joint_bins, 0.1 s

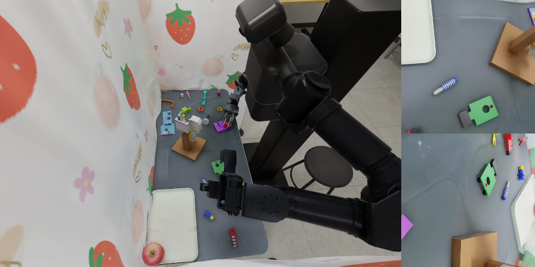R joints 54 -22 9 -104 14 -20 30, 99 -97 40, 43 75 -50, 87 -50 0, 22. L joints 77 62 56 -135 2 3 -60, 259 349 255, 20 -40 -89, -96 11 -26, 59. Camera 323 575 956, -5 -56 -83, -100 10 0

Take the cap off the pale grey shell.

129 128 127 127 128 128 128 145 128 128 128 128 128 128 128 138
